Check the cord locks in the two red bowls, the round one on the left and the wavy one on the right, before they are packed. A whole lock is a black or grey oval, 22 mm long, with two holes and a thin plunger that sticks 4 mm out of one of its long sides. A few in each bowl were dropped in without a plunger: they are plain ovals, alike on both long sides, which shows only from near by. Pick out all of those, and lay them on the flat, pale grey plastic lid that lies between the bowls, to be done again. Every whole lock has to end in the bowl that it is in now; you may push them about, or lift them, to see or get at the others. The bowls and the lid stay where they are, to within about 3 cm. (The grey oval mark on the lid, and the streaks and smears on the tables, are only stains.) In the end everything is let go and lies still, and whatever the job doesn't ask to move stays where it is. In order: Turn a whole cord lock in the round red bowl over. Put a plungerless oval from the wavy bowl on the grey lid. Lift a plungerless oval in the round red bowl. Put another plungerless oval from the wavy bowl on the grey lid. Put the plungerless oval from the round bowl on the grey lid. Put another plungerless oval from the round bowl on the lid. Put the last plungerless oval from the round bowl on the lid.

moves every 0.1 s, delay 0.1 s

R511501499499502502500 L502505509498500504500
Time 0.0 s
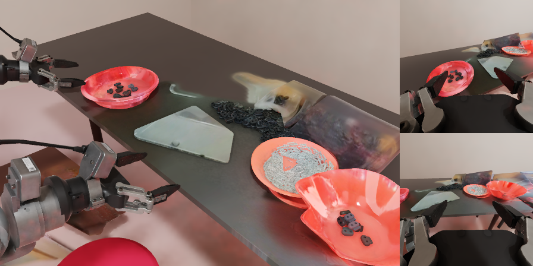C537 R490607372576524560562499422101e360586271 L431609462588527539541499409101e277581409

R521502498498503504500 L505510518496501509500
R531500497498504504500e533514499 L508508527497501511500
R536502496498505504500e539515498 L509509531496501513500
R536502499497504504500 L510511533495501513500
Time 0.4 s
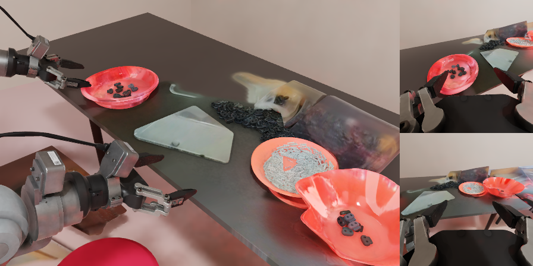C537 R499609370577531556558501419101e368591272 L432615469583542536540499408101e282584417

R536503499497505505500 L511510535496501513500
R538501497498505505500 L510511534496501513500e523494565
R538501497498505505500e542511506 L510510534496501513500e516464597
R538501495497506505500e545507503 L507512530497502513500
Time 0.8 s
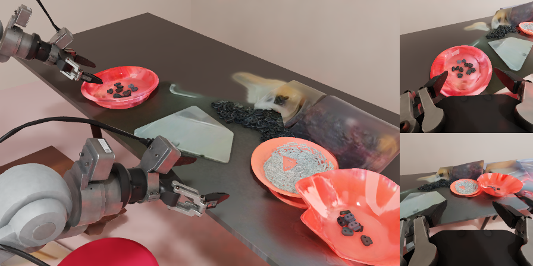C537 R513611370578539549552502415101e382597277 L436621481574561530539497408101e291585437

R536502498497504505500 L506511525498502511500
R536502499498504505500 L504507514499501506500e512470540
R538502496497505505500 L501502507e504477524
R538502496497506505500e558487486 L500502500
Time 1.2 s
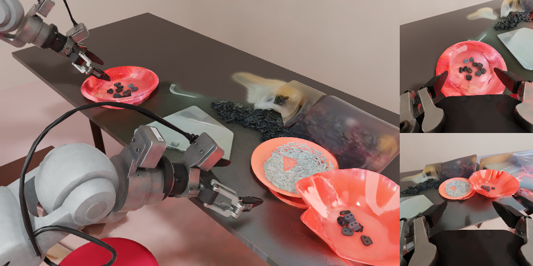C537 R528612368577548542546503411101e400600280 L438624489566570527538499407101e296571461

R537503497496505505500
R536504498496504505500 Le501483514
R536504498497504505500 Le501478517
R537504497497505505500
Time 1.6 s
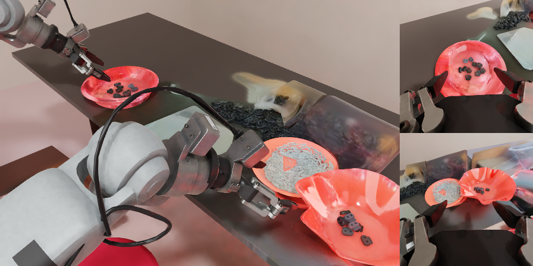C537 R542614367576556534539503408101e422594277 L438624489566570526538499407101e297566466

R537504496496505505500e548476501
R537506496496505505500e546476503 Le502479515
R535507496496505505500 Le502474519
R521506498498503503500 L498500501
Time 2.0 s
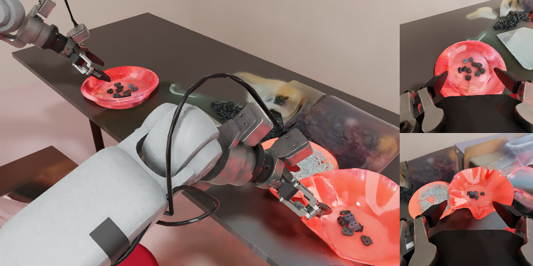C537 R557616365573563526532502405101e439585278 L438624489566570526537499407101e297562469

R517506498499502503500e520486503
R516510499498502504500e522484502
R520506495497503502500 Le503480513
R515506499499502502500 Le504479514
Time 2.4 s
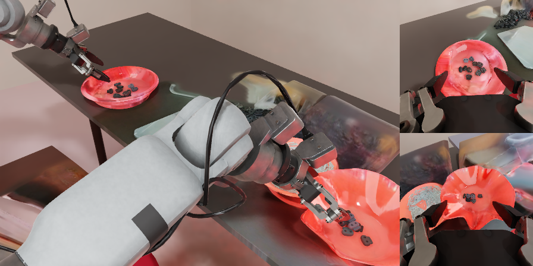C537 R564619365571567522528501404101e448581280 L438624489566570526538499407101e297559471

R507505500e513487498
R505504500499501501500e514483495
R508504497498501501500
R507505499499501501500 Le503487508
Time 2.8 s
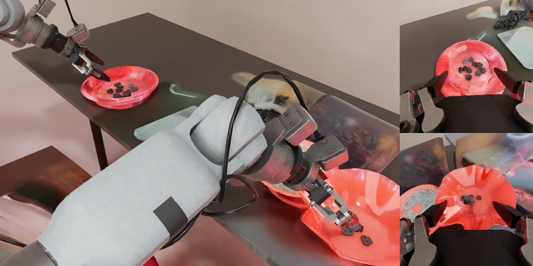C537 R568621364570569520526501403101e453576281 L438624489566570526537500407101e298555473

R506505499499501501500 Le503486509
R505505501499501502500e513484498
R506504500e516480496
R507501496
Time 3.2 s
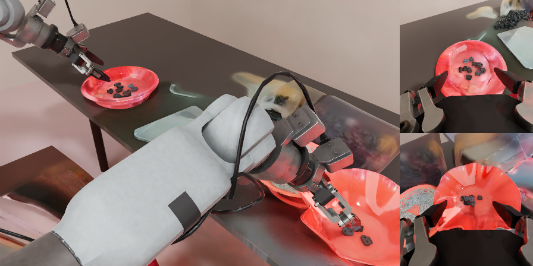C537 R570623365569570518525501403101e456574282 L438624489566570526537500407101e299553475

R502502499
Re503495499 Le502493504
Re503495499 Le502494504
hold
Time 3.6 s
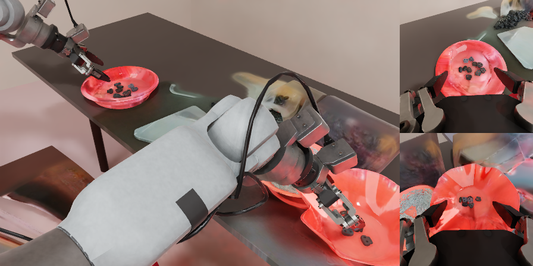C537 R571623364569571518525500403101e458571281 L438624489566570526538500407101e299551476

hold
hold
hold
hold
hold
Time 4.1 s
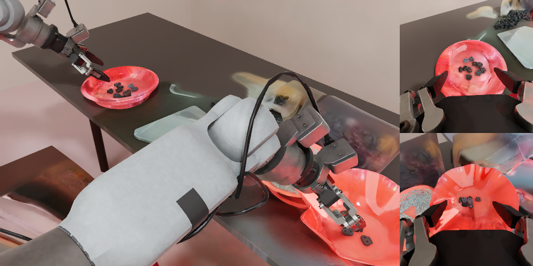C537 R571623364569570518525500403101e458570281 L438624489566570526537500407101e299551476

hold
R502503500499501505500 L502503501498500505500
R503507500497501510500 L504506502496500510500
R506507502497500514500e525476517 L509505505495500512500
R507508501497500515500e535453513 L510505506495499513500e536497518
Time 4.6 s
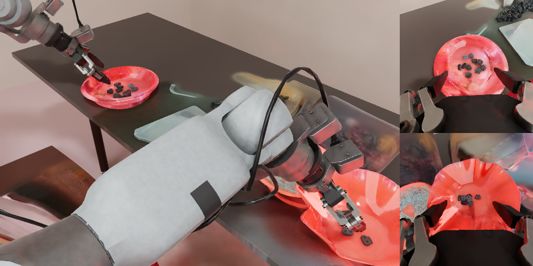C537 R571626365561578516524501403101e461568284 L438627488558578523537500407101e304553477

R510502494496501508500 L509501506497499508500e528484519
R509502494495500506500 L506501508499501507500
R503508499497499510500e523458514 L504506503497500509500
R507504497496500509500 L505504506498500510500
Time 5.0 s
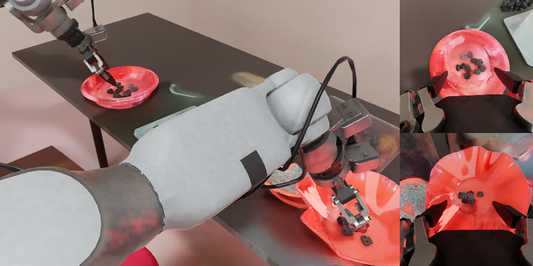C537 R572629366547587513524502403101e472553289 L441629489546587517538498407101e315549484

R509501491496501505500 L504502506499501507500e526471515
R506503497496500506500 L504502507499500507500
R503506499496500509500e518447536 L503505505498500509500
R508500495496500505500 L504502505499501506500
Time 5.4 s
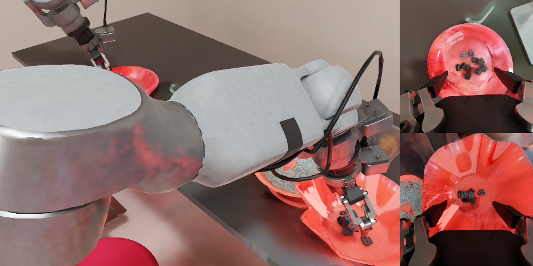C537 R572632366535593511524503403101e479538296 L442631489536593513538499408101e326539489

R511496488496500500500 L502499507
R504500493 L500501503
R499501502
R498500504
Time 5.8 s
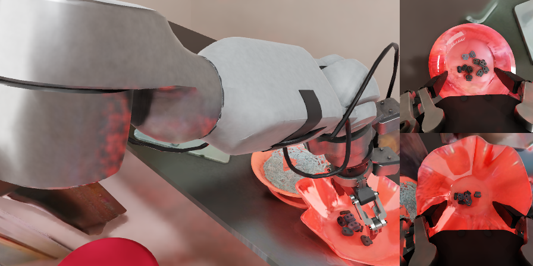C537 R575631363533594508523500403101e481528303 L443631491532594513538500407101e331533491

R499500502
R499500502
R499501502
hold
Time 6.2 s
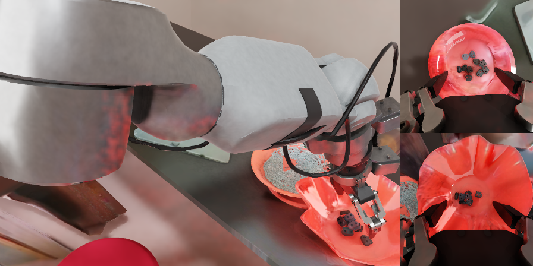C537 R575631364533594508524500403101e482528303 L443631491532594513537500407101e331533491

hold
hold
R497500502500503502460 L500501498500492500460
R495500504500506504460 L501501496500484500460
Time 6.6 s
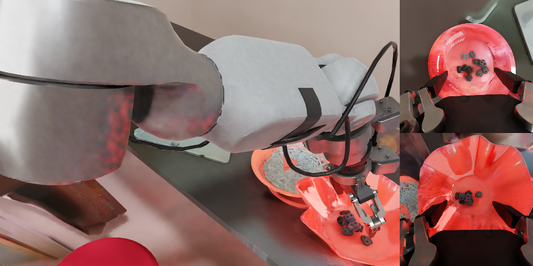C537 R574631364532594508523500403096e482528304 L443631491532594514540500408096e332534491

R496499505499506504460 L503502491500483500460
R497499503498506503460 L504502492500483500460e518501501
R498499502498506503465 L503503492500483500460e519502500
R497499504499506504478e502488522 L503502494500483500460
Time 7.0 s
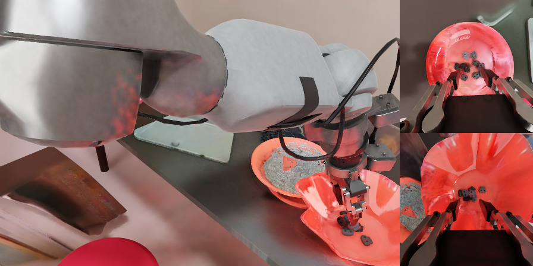C537 R572632367527596504514501401041e482526310 L444632489527594522563500422039e338535491

R498498502499506504492 L503502493500482500474
R499497499498506503500 L502502494500482500489
R501498497498504502500 L502503493499483500500
R502499498 L502504495499482500500
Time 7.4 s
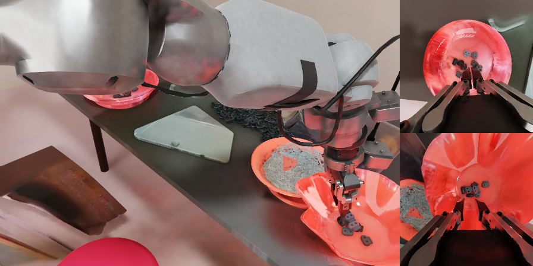C537 R569631369521598502505501400026e483522318 L444633487520594528581500442003e345538491

R503499496 L502508496500489500500
R502499497 L501512497500496500500
L504511496
L509507494
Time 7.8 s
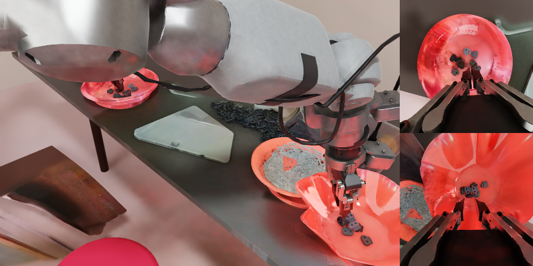C537 R570631368521598501505500400026e483520320 L446635485517594531588499453003e350541489

L513503493
L513501494e517496498
L512498494e516493499
L511493496
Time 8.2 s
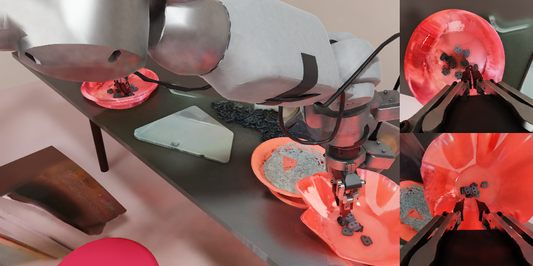C537 R570631368521598501505500400026e483520320 L451637482516594530588499453003e356541488

L504489498500504500520
L498486500500509500520
L497490502500506500514
L497496500500509500500
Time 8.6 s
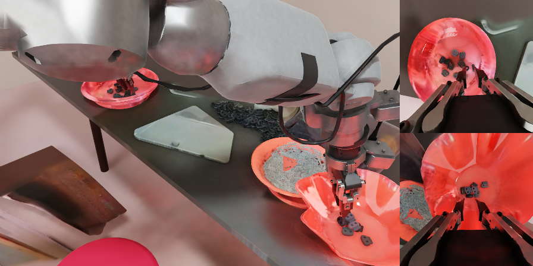C537 R570631368521598501505500400026e483520320 L452633482518594529585500447020e355538489

L496498499500516500500e486488505
L493498502501518500500e481487505
L493497502501518500500
L492499500500517500500
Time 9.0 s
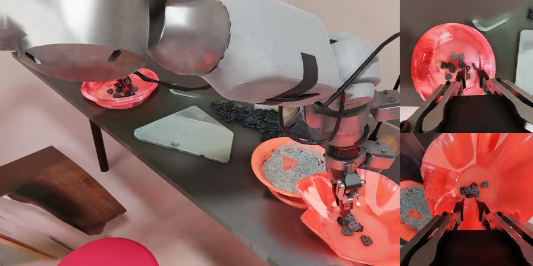C537 R570631368521598501505500400026e483520320 L451632482525594524570500429021e350535491

L492498501500517500500
L492499501500518500500
L493498501500518500500
L493499501500515501500
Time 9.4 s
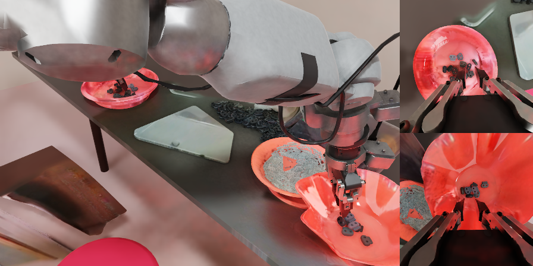C537 R570631368521598501505500400026e483520320 L448631482531594517549500413021e342532492

L495498501500511500500
L497499501500506500500
L498500501e500492501
Le503492501
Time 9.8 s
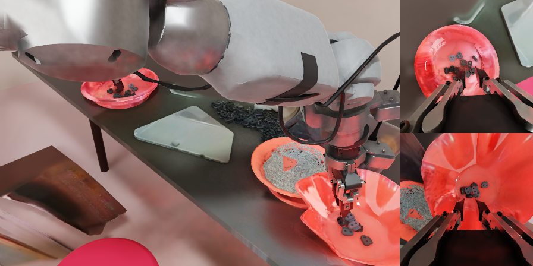C537 R570631368521598501505500400026e483520320 L446631482532594512536500407021e338530492

hold
hold
hold
hold
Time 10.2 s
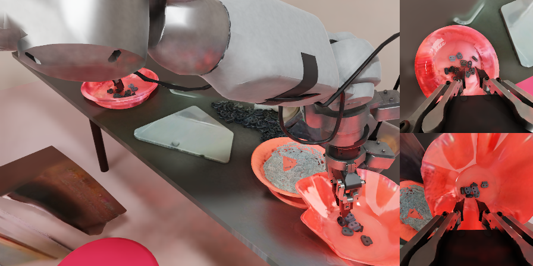C537 R570631368521598501505500400026e483520321 L447631482532594513536500407021e339528492

hold
R502508500 L500500500500494500506
R504515500 L501500500500489500506
R503520497 L502500497500487500500
R504519496 L503500497500485500500
R503515497 L503500496500484500500e515500499
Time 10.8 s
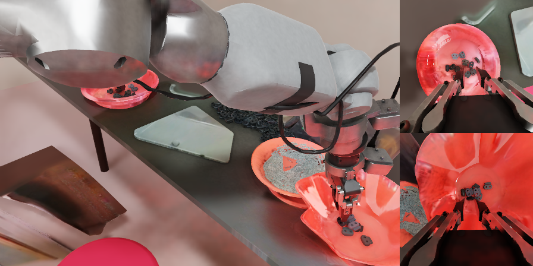C537 R571636369522598502505501400026e483523323 L447631483529594518552501415027e342529492

R502512498 L503500497500484499500e515501499
R502507498499499501485 L503499499500484500500
R501503498499499501485 L502499498500483500500
R500501498499500502490 L504499498500483499500
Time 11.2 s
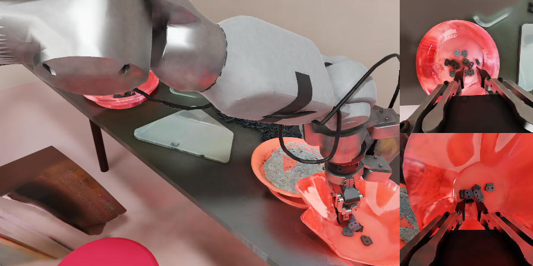C537 R572639369522597501505500400021e482526326 L447631482524594525572500431027e348530491

R500501498499500502491 L502501498500484500500
R500495498499500502491 L503501498500484500500
R500488498499500502491 L503500498500483500500
R501482500 L503500499500486500500
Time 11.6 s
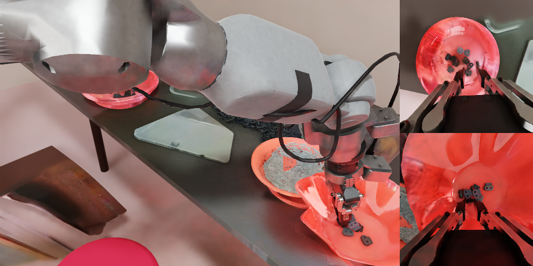C537 R572638368522597500505499400021e482525325 L448631481517594530587500451027e355533490

R501482501 L503500499500490500500
R500486501 L501500500500492500500
R500489501 L501500499499494500500
R501492501 L501500499499495500500
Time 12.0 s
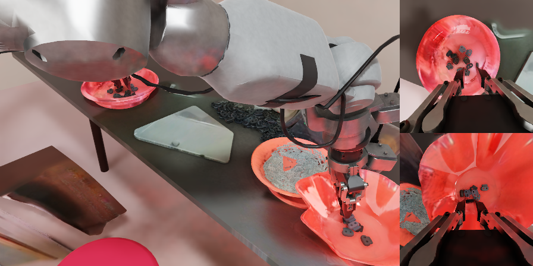C537 R572632368523597500505499400021e483521323 L449631481512594532593500465027e360534489

R501493501 L501500500500494500500
R500493500 L501500500500492500500
R501492500 L502501499500491500500e511496498
R501492500 L502500499500492500500e511496498
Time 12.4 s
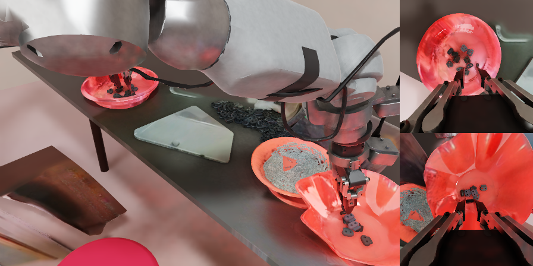C537 R572629368523597500505499400021e483519321 L449631481509594533597500475027e362535488

R501495500 L502498501501491500500
R501498500 L502499501501489500500
L503499500500494499500
hold
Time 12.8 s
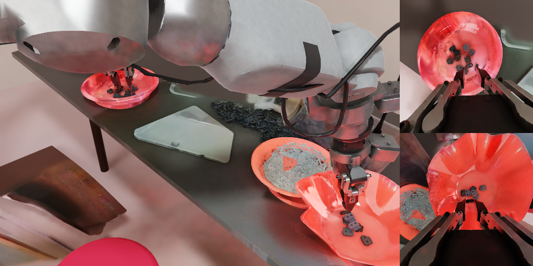C537 R572628368523597501505499400021e483518321 L450631480504594534599500488027e366535487

hold
hold
hold
R495492505500500500490 L500507502
R490485510 L499515505
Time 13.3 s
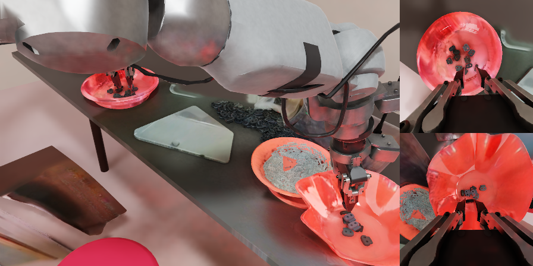C537 R571627368523597500505499400021e483518320 L450631481505594534599499488027e366535487

R484480518 L498518507500501501500
R480479521e500497485 L498517506
R477484525e500502487 L500513505
R474490530 L500510504
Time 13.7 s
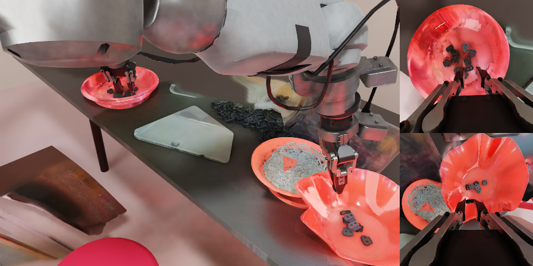C537 R566619373523597499504498400021e483515315 L450637483505594534599499488027e366537487

R471499529 L500505503501500500484
R473500527e500513497 L499502501501500500484
R473501527e501519497 L498503500500500501488
R470505529 L498502499500500501491
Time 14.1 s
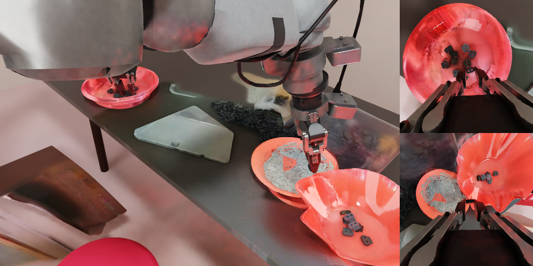C537 R556617383524597500504498400021e483517314 L450639484505594534599499488020e367538486

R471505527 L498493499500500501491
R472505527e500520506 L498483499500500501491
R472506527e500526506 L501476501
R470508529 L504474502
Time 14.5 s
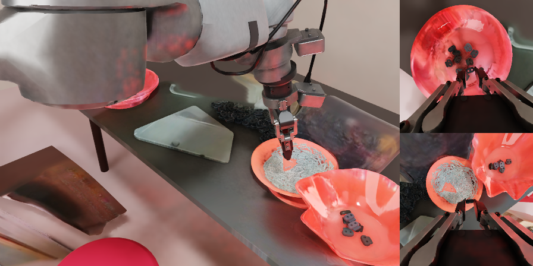C537 R546618393524597500504499400021e483523315 L449635483503594534599501488020e366537487

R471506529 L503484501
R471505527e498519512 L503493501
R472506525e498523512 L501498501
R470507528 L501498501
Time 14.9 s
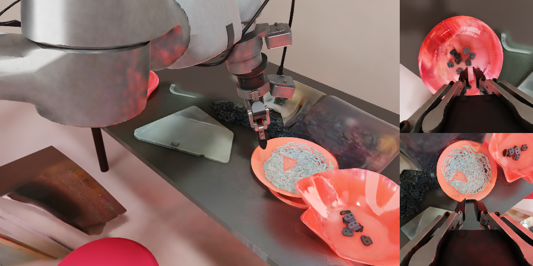C537 R535620403524597500504499400021e483529319 L450631483504594534599500488011e366534487

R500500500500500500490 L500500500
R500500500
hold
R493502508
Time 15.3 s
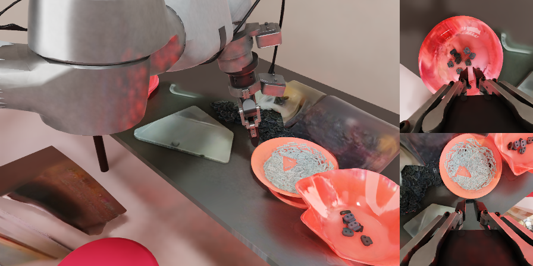C537 R532620406524597500504499400021e482531320 L450631483504594534599500488011e366534487

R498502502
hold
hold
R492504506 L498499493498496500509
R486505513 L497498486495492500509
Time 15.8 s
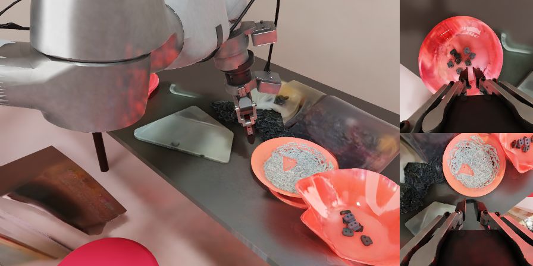C537 R531620408524597500504499400021e482532322 L449631483504594534599500489012e366535487

R479510518500499501490 L497497479493490500507
R478515520e496519513 L496497476492488500500
R477518519500499502490e495523514 L496498479493489500500
R475519521501499503490 L497498483494491499500
